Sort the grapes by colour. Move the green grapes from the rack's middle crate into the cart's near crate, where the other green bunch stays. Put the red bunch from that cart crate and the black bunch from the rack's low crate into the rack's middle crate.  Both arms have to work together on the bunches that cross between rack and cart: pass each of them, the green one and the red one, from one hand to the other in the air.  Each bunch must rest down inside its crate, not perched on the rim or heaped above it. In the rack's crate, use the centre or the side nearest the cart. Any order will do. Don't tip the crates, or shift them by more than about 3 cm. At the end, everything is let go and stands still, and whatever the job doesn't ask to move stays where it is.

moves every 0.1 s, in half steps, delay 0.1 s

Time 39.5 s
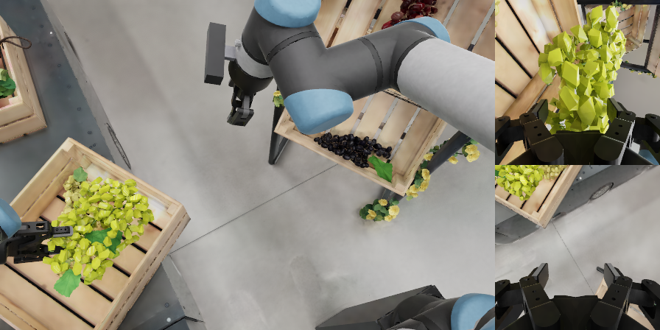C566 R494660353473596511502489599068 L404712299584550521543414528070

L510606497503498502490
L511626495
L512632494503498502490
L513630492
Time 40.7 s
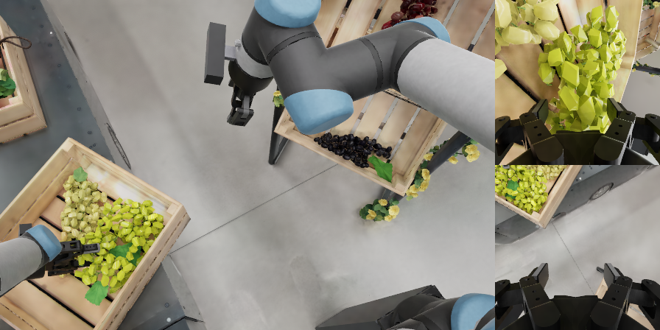C566 R494660353473596511502489599068 L407746297583550523544414527070

L500512503
L500506503
hold
hold
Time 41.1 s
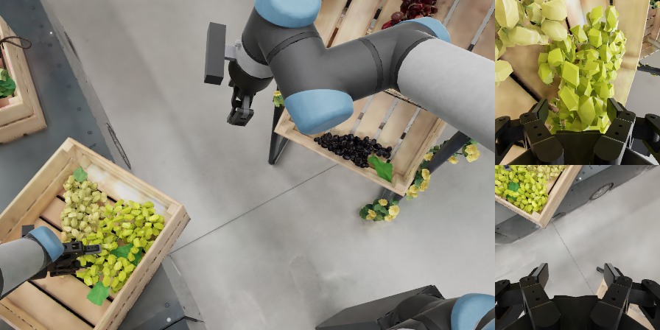C566 R494660353473596511502489599068 L407748297583550523544414527070

hold
hold
L500500500502500501515
L500500500502500501515
L498498499500500500515
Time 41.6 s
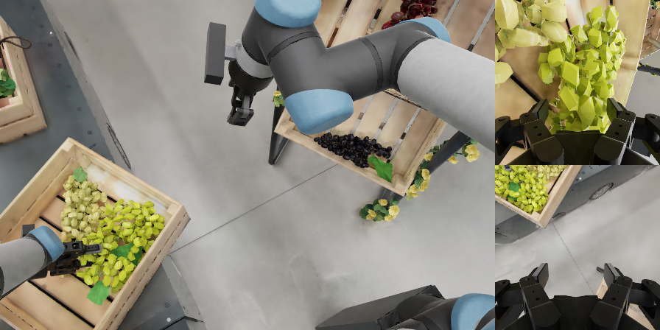C566 R494660353473596511502489599068 L407748297583550523544414527070

L500498497500500500515
L491490496500500500515
L481484492
L458464487
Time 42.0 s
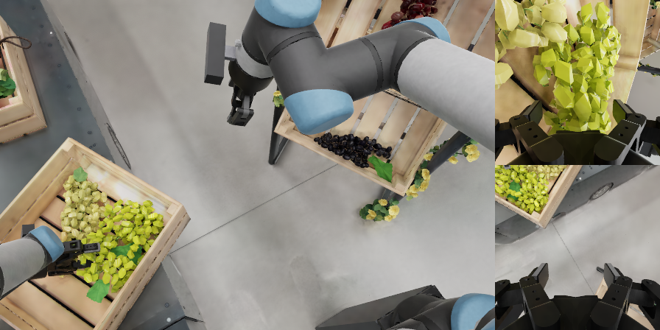C566 R494660353473596511502489599068 L407748297583550523544414527085

L438444484
L431414483498496503500
L431390483497492505500
L450364487493484510500
